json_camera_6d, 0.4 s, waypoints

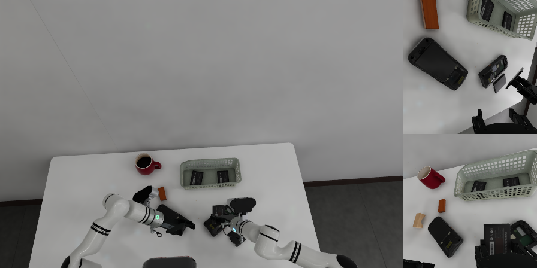R 74 332 1148, -38 5 92, 92 3 38, 52. L -61 366 1089, 65 45 61, 75 -50 -42, 61. Camera 1275, 0 -49 -87
{"right": {"position": [0.074, 0.332, 1.148], "rotation": [0.010, -0.998, 0.060, 0.925, 0.032, 0.380], "gripper": 0.052}, "left": {"position": [-0.061, 0.366, 1.089], "rotation": [-0.115, -0.736, 0.667, 0.753, -0.502, -0.425], "gripper": 0.061}}

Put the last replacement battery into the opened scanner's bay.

{"right": {"position": [0.086, 0.331, 1.163], "rotation": [0.216, -0.959, 0.185, 0.949, 0.251, 0.191], "gripper": 0.041}, "left": {"position": [-0.059, 0.379, 1.094], "rotation": [0.052, -0.877, 0.477, 0.816, -0.238, -0.527], "gripper": 0.062}}
